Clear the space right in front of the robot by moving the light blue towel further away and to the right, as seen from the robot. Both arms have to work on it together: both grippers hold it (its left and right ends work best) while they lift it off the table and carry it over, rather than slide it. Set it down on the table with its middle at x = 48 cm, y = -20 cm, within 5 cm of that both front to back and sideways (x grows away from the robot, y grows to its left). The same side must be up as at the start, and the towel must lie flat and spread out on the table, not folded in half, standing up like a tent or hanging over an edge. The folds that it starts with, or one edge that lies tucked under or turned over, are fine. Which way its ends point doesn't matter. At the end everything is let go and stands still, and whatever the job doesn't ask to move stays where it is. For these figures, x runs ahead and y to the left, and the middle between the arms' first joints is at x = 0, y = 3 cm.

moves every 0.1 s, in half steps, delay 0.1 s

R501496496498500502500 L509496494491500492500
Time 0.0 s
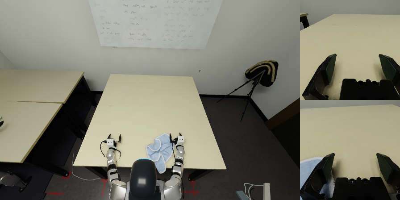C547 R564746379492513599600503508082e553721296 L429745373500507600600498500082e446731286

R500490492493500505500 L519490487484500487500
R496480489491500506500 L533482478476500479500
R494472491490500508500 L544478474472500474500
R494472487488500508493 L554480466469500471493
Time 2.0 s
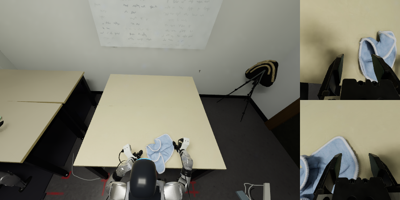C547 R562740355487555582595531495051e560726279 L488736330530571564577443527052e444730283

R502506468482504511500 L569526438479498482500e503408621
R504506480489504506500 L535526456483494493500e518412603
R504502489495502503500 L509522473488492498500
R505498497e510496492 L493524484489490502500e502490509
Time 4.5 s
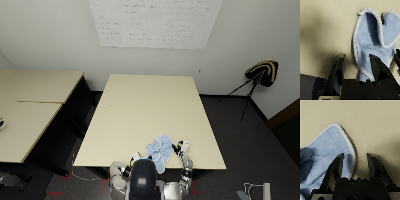C547 R561750353481559579593537495042e561726276 L505749325532570563565435539043e451721303

R487522493494498501486 L505520495495500503487
R487522493494498501478 L503522496495500503478
R489522492494498501484 L499524496495500503483
R493522493494498501479 L498524491493500503478
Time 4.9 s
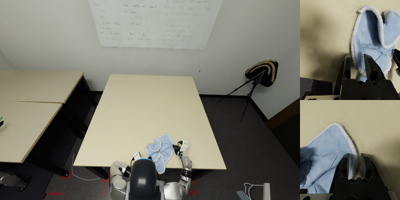C547 R560751353481558579593537495021e560726276 L506750326533569564565434538023e451721302

R496522491492500498485 L498522489493502505483
R496522489492500500491 L496518489493502505488
R496520489492500500491 L494518489493502507488
R494522489492498498491 L496516487493502505488
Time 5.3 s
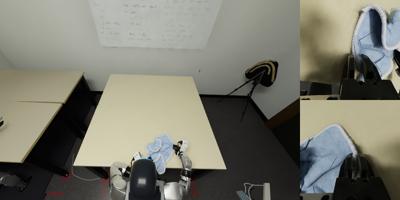C547 R560750353480557579592538496010e560727276 L507751326534569564564433538013e451722302

R494522489492498498491 L496516487493502505490e498508491
R494522489492500500491 L496514489493502505490
R496520489490500500491 L496512491495500505490
R496520487490500500491 L494512491495500505490
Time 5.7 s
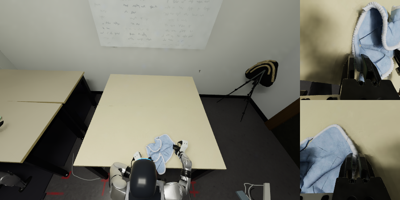C547 R559750353480557580592538496010e560727276 L507751326534569564564433538013e451723301

R496522489490500500491 L493512493495500505490
R496520489492500498491 L493512493495500505490
R489508486492500498491 L505500497495500505490
R479494482494500501491 L514488503497500506490
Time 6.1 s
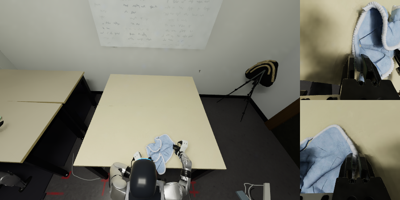C547 R559750354480557580593538496009e560727276 L507751326534569564564433538013e452722302

R479464482495500503491 L514458511499500506490
R482436488501500504491 L515428517506502503490
R493412503507502505491 L515406525508504500490
R500406510509504504491 L513404525508506500490
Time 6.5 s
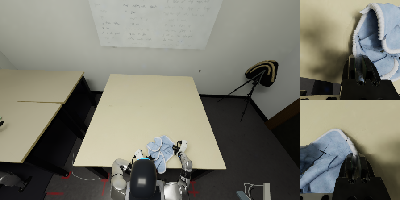C547 R558747351482560578592537493009e559727276 L508746327530572563568438538012e454719306

R511416514507508504491 L507424528504506503490
R517426518507510504491e506478544 L505444527498508502490
R510460510504506503492e508484522 L511456527502506498490
R499484504 L511466518507504495490
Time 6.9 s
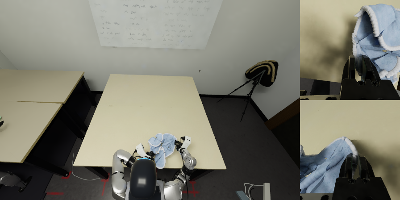C547 R560730354485554583592539490009e558725285 L510733331531571563572439533011e457702314

R494496501 L507474514509500496490
R493498503 L504480509507500495490
R491498502 L504482509505498495490
R493498503 L504482509507498495490
